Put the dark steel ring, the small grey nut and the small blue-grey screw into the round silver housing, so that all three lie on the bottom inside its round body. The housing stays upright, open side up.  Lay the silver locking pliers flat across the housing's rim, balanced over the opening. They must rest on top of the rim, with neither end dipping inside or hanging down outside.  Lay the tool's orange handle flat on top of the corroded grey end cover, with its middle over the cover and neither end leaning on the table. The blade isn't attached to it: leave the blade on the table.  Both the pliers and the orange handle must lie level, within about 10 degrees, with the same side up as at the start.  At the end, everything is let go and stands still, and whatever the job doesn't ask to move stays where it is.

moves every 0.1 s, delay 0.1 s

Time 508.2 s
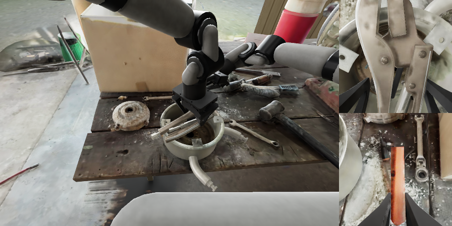C546 R529596373430570485484506599016e595535299 L521591333510599503563496422080e468494291

hold
hold
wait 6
R489497498500499500490 L500486500500500501500
R478496496500497500490 L500473500501500502500
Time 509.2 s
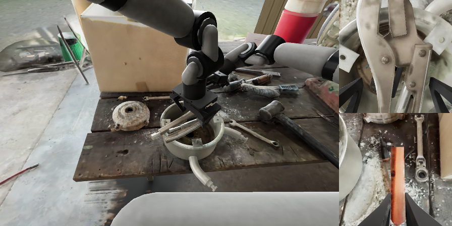C546 R528596373430570484484506599016e594535299 L521590333510600503563496422082e468492289

R462494493501495500490 L494458498503501502500
R451493490501493500490 L484452495503501502500
R447493488501493500490 L464469487501503502500e476479468
R447495486500493499490 L451488483500505502500e464489470
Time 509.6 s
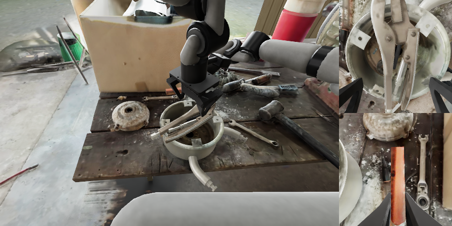C546 R511593370430569479476505597016e589535303 L516574331508600506560500420082e463486281

R449496484500495499490 L442499479499504503500
R449496484501496500490 L443499479498504502500
R451497482e482506507 L444499479498504502500
R451498480e483507506 L445497480499504502500
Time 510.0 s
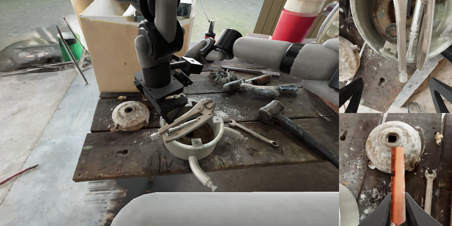C546 R492591364433570475470505595016e580536306 L493575323505600503554500416082e448485267

R456500480 L445498479499504502500e461509458
R463501483 L445498479499504501500e465511454
R475501487 L445499479499503501500
R482503489 L446500478499503501500
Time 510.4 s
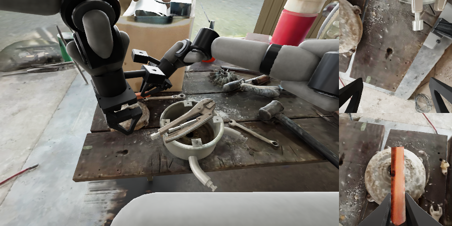C546 R477590358432569475470504595016e575538308 L469576313501600500548499412082e436489250

R491502494 L456496484501504501500
R497503497 L462495487501504501500
R500503498 L474496491500503500500
R500503498 L483496494
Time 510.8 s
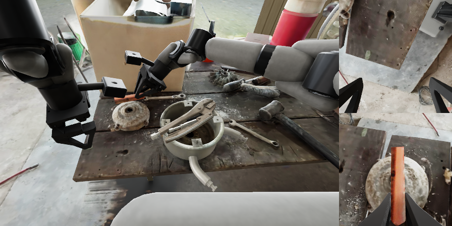C546 R475590357432569475469504595016e573538309 L453576307500600499544499410082e431493234

R500503498 L492497498
R500503498 L496498500e495504496
R500502499 L499498501e496503499
R500501499
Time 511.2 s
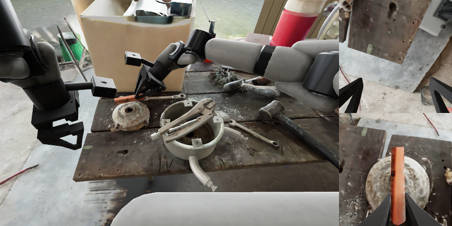C546 R475591357432570475470504595016e573538309 L451574308500600502543501410082e430494230

L501502497
L501501498
hold
hold
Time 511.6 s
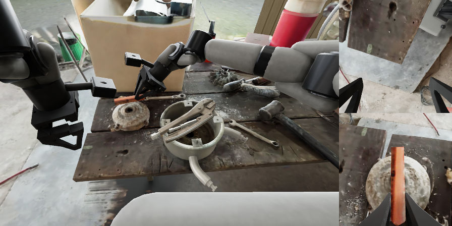C546 R475591357432570476470504595016e573538309 L451575307500600500543500410082e430495230

hold
hold
L500498500
L500498500
hold
L500498501
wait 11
R500505500
R499511499
R500510499
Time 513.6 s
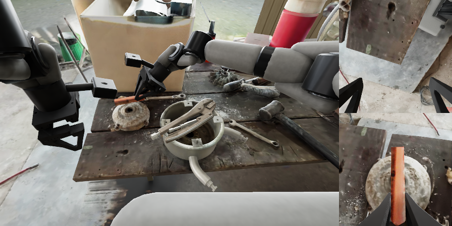C546 R475593356432569475470505595016e573539309 L451575307500600500543500410082e430495230

R499508501500500499490
R499507503
R499507502
R499507500
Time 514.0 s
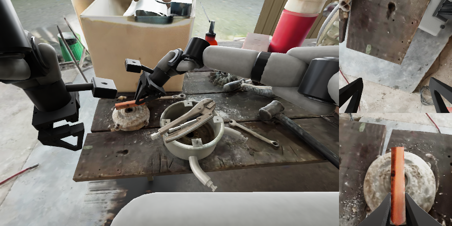C546 R474597356433570475470506595016e573541309 L451575307500600500543500410082e430495230

R500507501
R500507502
R500507502
R499504501
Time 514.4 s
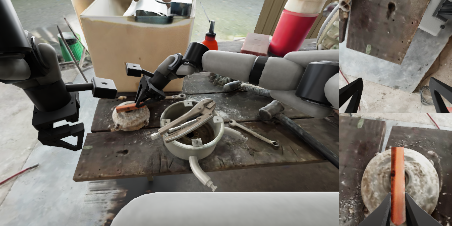C546 R474600356433570475471506595016e572542309 L451575307500600500543500410082e430495230

R499501501500500500522
R499498502500500500522
R500498502501500500518
R501499502
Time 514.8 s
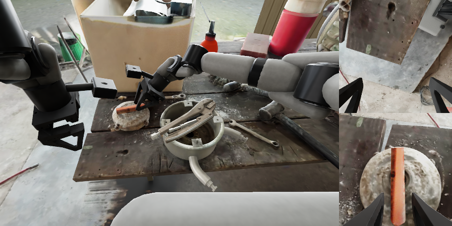C546 R474600356433570475471506595036e572543309 L451575307500600500543500410082e430495230

R501498502
R501498502
R501499501
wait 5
R500489500
R500480500
R503467501
R506457502
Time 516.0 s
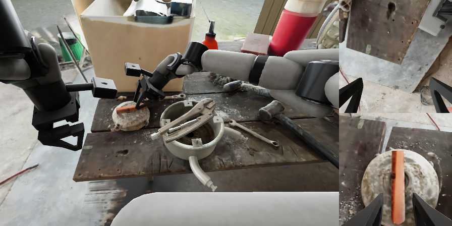C546 R474595356433570475470505595036e573540309 L451575307500600500543500410082e430495230

R509458503
R509465502
R508476500
R506482499
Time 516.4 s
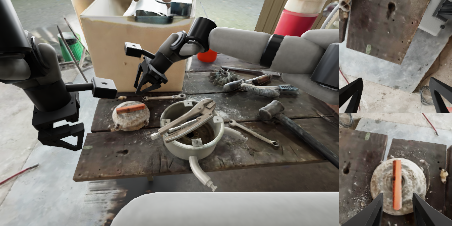C546 R477582357433570476471504596036e575534308 L451575307500600500543500410082e430495230

R503489498
R501494498
R501496498
R501496498
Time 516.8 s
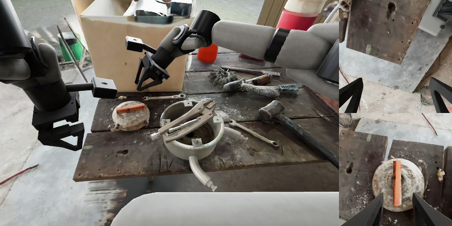C546 R477580358433570476471504595036e576532308 L451575307500600500543500410082e430495230

R500496498
R500496498
R500497499
R500497499
R500498499
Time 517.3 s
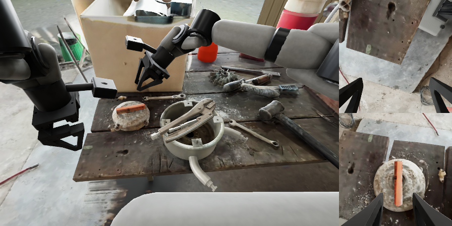C546 R478580357433570475470505595036e576532308 L451575307500600500543500410082e430495230

R500498499
hold
hold
hold
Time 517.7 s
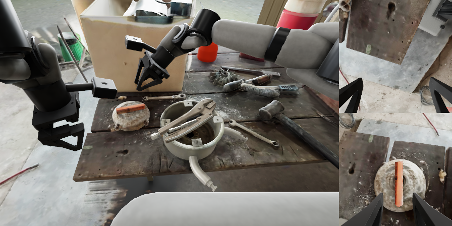C546 R477580357433570475470505595036e576532308 L451575307500600500543500410082e430495230

hold
hold
hold
hold
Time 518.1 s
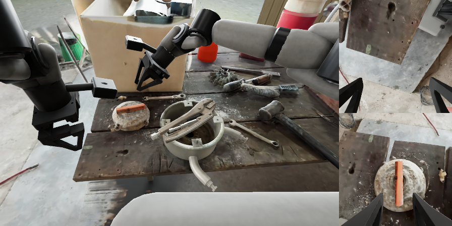C546 R478580357433570475470505595036e576532308 L451575307500600500543500410082e430495230

hold
hold
hold
hold
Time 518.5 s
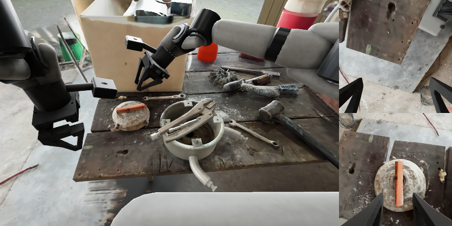C546 R478580357433570475470505595036e576532308 L451575307500600500543500410082e430495230

done
